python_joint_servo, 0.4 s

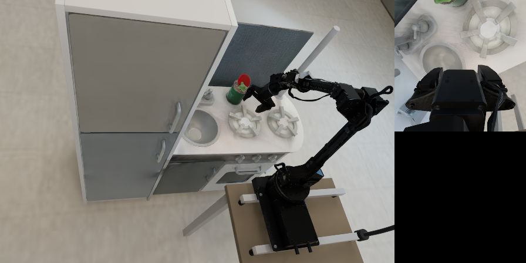R joints -3 8 34 19 38 19, 296 16 178, 15 21 -97, -58 -77 -26, 52. Camera -203 501 898, 45 -32 -83, -15 -95 28
arm.servo_j([-0.058, 0.134, 0.597, 0.329, 0.669, 0.333])
arm.gripper.move(0.052)

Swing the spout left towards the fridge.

finish()
